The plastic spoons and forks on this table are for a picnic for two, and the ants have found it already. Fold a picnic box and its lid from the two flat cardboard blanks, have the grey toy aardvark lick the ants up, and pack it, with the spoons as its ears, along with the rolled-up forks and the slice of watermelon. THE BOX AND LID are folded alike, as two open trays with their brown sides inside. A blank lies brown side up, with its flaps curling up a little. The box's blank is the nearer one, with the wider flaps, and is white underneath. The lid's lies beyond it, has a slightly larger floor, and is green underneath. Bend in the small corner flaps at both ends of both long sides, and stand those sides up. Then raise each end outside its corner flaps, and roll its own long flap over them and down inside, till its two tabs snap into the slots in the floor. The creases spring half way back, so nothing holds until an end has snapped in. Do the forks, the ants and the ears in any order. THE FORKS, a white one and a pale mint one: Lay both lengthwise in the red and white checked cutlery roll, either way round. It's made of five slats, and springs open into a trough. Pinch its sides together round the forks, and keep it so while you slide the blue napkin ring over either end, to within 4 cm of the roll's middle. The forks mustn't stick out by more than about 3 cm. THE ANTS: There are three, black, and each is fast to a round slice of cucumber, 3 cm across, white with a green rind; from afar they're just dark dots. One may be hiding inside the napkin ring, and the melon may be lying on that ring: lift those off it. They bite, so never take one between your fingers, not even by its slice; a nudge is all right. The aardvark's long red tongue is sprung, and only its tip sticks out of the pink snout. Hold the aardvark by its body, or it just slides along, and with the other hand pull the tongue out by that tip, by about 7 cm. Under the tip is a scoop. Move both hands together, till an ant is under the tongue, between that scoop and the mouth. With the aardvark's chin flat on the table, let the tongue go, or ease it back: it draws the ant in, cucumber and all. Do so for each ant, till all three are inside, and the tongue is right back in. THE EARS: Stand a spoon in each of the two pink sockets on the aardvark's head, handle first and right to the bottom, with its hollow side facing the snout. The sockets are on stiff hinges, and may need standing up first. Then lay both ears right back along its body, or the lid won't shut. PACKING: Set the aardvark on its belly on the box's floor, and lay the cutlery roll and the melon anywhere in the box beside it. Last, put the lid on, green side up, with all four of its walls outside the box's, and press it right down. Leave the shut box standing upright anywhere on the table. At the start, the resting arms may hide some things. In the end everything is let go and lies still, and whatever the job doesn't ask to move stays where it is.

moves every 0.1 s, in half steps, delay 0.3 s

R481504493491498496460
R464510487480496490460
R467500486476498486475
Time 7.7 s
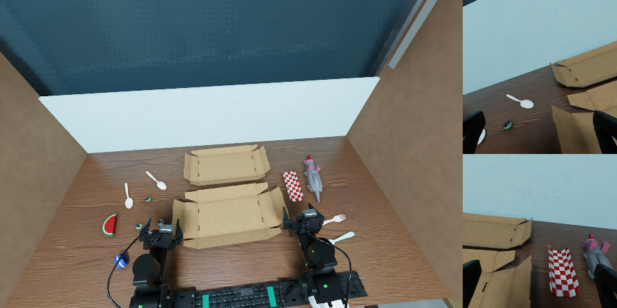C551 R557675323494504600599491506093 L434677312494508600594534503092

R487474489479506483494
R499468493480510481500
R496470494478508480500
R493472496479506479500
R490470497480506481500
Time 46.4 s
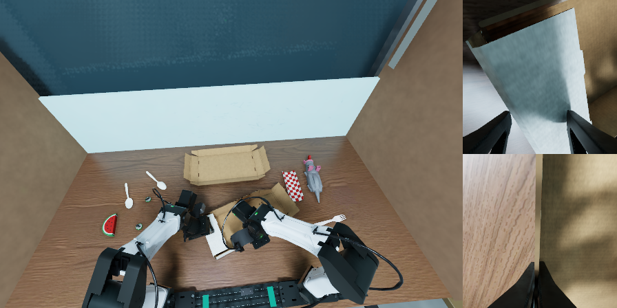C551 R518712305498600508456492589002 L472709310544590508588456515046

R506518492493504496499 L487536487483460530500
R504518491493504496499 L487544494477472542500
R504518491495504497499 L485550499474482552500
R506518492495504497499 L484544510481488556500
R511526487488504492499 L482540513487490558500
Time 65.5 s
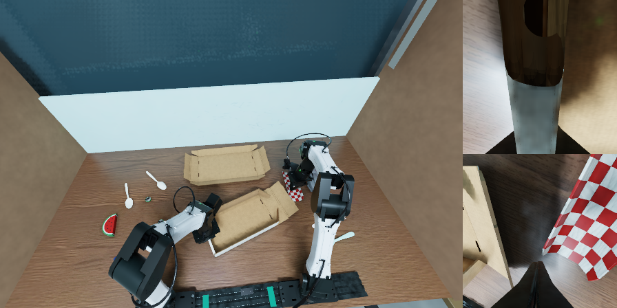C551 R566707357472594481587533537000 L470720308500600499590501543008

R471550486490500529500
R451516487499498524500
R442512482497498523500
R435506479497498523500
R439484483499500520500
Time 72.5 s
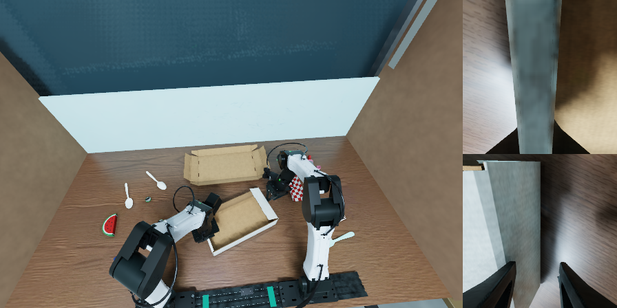C551 R540709347465591477583542538041 L469720309498600500590502543008

R452482485498496517500 L504498497
R444484481499496515500 L504498497
R439486479496498516500 L504498497
R436486477496498518500 L505498498
R432486475495498520500 L506498501
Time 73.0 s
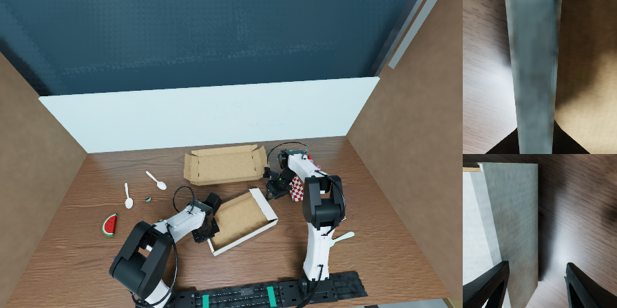C551 R541709347467592478583539539046 L469720309498600499590502543008

R430486474494498521500 L508498502
R432484475492498525500 L508498502
R432484475491498527500 L510498503
R436484481492498530500 L510498503
R438482485494498530500 L510498503
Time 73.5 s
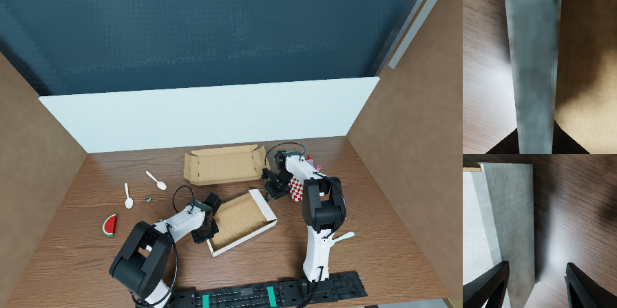C551 R540709346473594481586533540046 L468720309497600499590504543008

R439480488494498530500 L510498503
R439480488494498530500 L510498503
R439480488494498530500 L510498503
R439482488494498530500 L510498503
R439480488494498530500 L510498503
R439480488494498530500 L510498503
R439480488494498530500 L510498503
R439482488494498530500 L510498503
R439480488494498530500 L510498503
R459474497496498531500 L510498503
R479466510496498531500 L510498503
R466454505497496532500 L510498503
R452454507502492528500 L508498502
R453478495500494518500 L505498498
R453488488498494513500 L503498499
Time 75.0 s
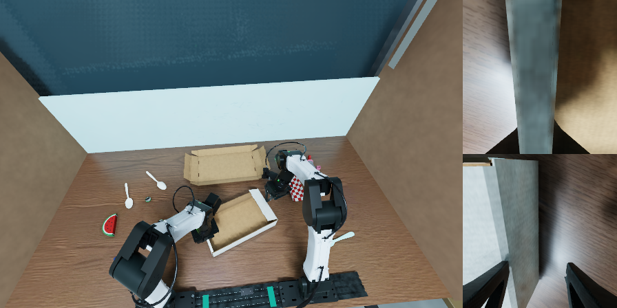C551 R539706346467592479584539539047 L469720309498600499590502543008

R461494485497498510500 L503498499
R468502484498500504500
R473506487500502500500
R475508488501502498500
R482506491
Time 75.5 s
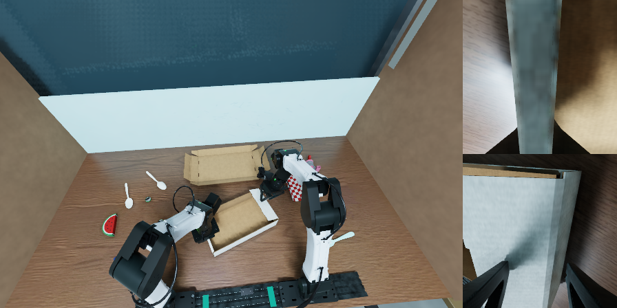C551 R533704343464591478581542542047 L469720309499600499590502543008

R489504495
R489504495
R490504493
R490504493
R495502497498502504500
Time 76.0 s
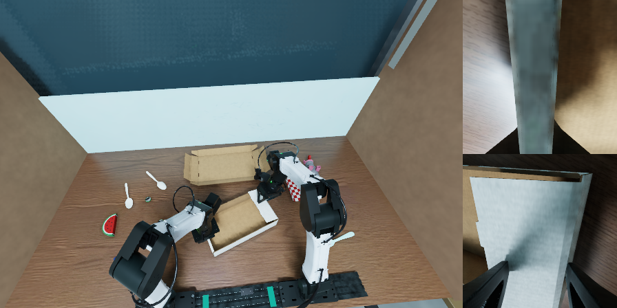C551 R531705343466592480582539542047 L469720309499600499590502543008

R499502502
R504500504498504504500
R504500506
R504500506
R502500505
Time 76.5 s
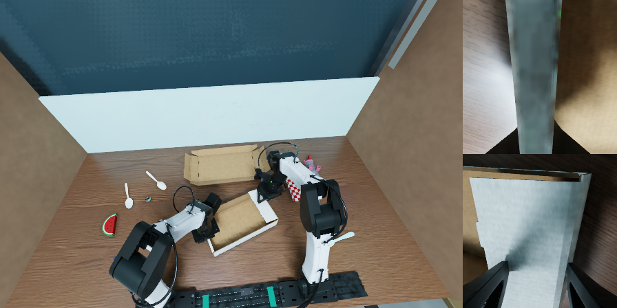C551 R531705343466592481582539541047 L469720309499600499590502543008

R502500505
R502500505
R500500504
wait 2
R498500504
R498502504
R498502504
R498502504
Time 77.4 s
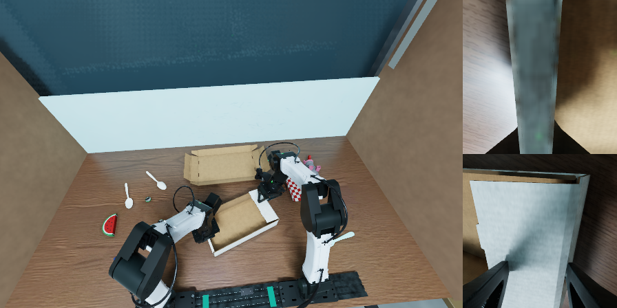C551 R531705343465592481582540540047 L469719309499600499590501543008

R498502504
R496502503
R496502503
R496502503
R496502503
R496502503
R496502503
R496502503
R496502503
R496502503
R496502503
R498502504
R499504502
hold
R498504499
R499504497
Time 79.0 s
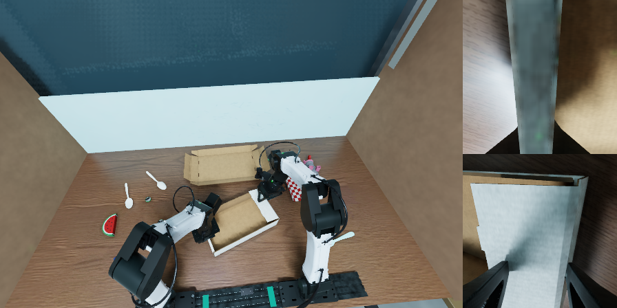C551 R531704344465592481582540540047 L469719309499600499590501544008

R507516499498500499505
R516528499498500499505
R519538498497500496500
R521548495498500495500
R516552486501498480490
R512554479504498469490
R515554478510498453492
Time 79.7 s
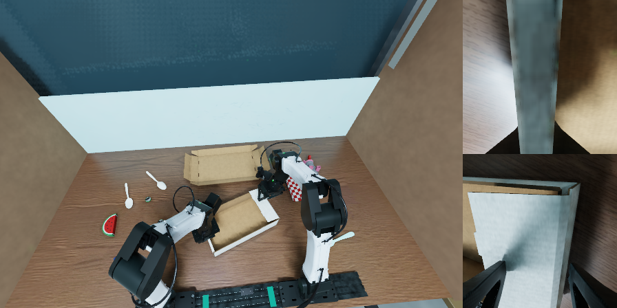C551 R532706346464592484583540540052 L469719309499600499590501544008

R512550477513500446500
R517544479518502442500
R522538482520504441500
R529536481511504454495
R534536481503506468495
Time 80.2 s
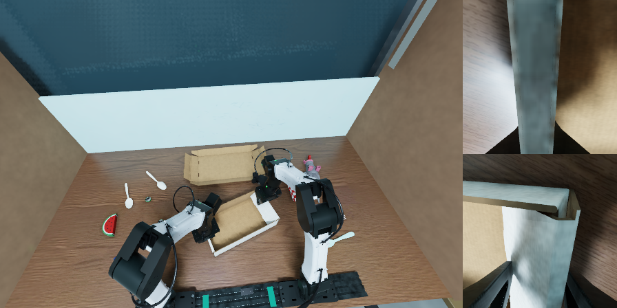C551 R531715345479597490587523544041 L469719309499600499590501543008

R533532483497506479500
R532528485497504483488
R533526487496502485488
R532522489498502486480
R529520487496500489485
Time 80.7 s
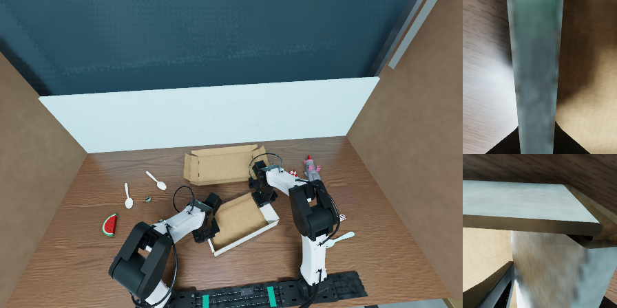C551 R531720344496600496590505544033 L469719309499600499590501543008

R523520485495500491482
R520520483495500491487
R513520482495500493493
R513520482495500493493
R515520483495500493493
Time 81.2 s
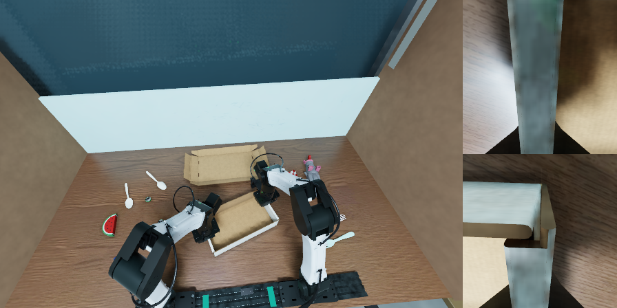C551 R534720345500600497590501543008 L469719309499600499590501543008

R515518483495500493493
R513518482495500493493
R513520482495500493493
R513520482495500493493
R509506487498498495493
R504492493503498495493
R505494494
R505494494
R505494494
R505494494
R505494494
R505494494
R505494494
R505494494
R505494494
R503496495
R503496495
R503496495
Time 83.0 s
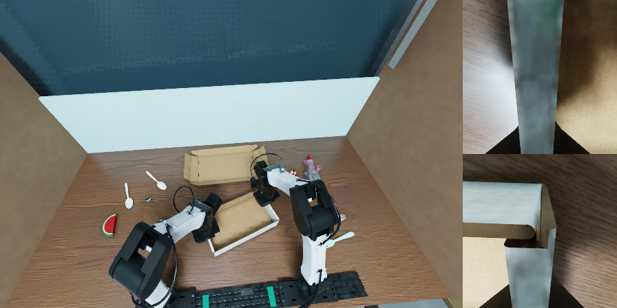C551 R535720345501600497590500543008 L470719309499600499591501543008

R502496496
R502498496
R502498496
R502498496
R502498496
R502498496
R502498496
R502498496
R502498496
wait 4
R500494473502500501493 L494500472496504503494
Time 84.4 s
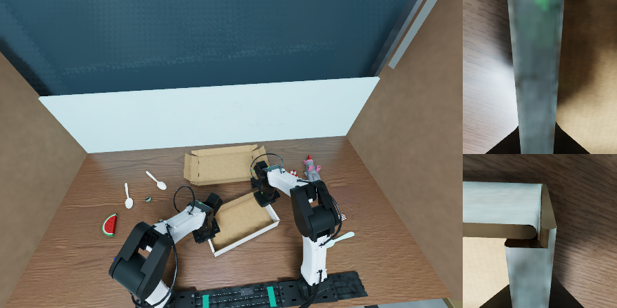C551 R535720345502600498590499543008 L470719309499600499591501542008

R500490446502504501493 L485500444493508505494
R503488426502508501493 L487498436496512504494
R506490425504510502493 L487498440498514504494
R506494438504508502493 L489500450498514504494
R506496438502510501493 L486502451498514504494
R507498432502510501493 L485504448498514504494
R506498429502510501493 L485504448498516504494
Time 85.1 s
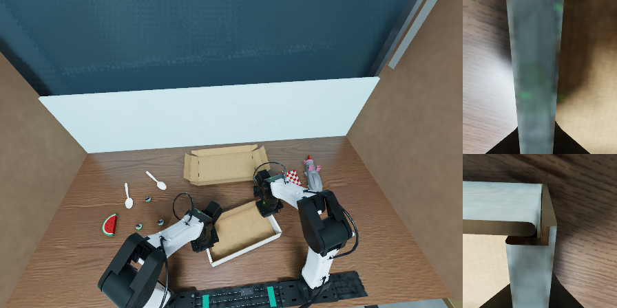C551 R537718329502600498593499536008 L469719298499600498593501536008

R507500428502512501493 L485504448498516504494
R508500426502512501493 L485504448497516505494
R508502435500510500493 L486502453497514505494
R506506438500508500493 L488508456498514504494
R507512436500508500493 L488514456500512504494
